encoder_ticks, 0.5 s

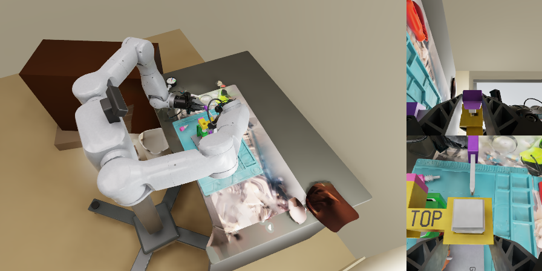R joints 10 -75 -35 -72 72 20 40, 464 73 131, -1 50 -86, 100 3 0, 36. L joints 175 52 -93 -91 170 3 -84, 454 192 141, 73 -68 1, 1 2 100, 19. Camera 68 -577 1118, 26 51 -82, 89 -45 0
2160,1193,1651,1227,2872,2274,2508,36,4038,2641,987,1014,3986,2083,1093,19

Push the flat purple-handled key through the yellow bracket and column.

2152,1190,1648,1233,2870,2268,2506,20,4038,2641,987,1014,3986,2083,1093,4
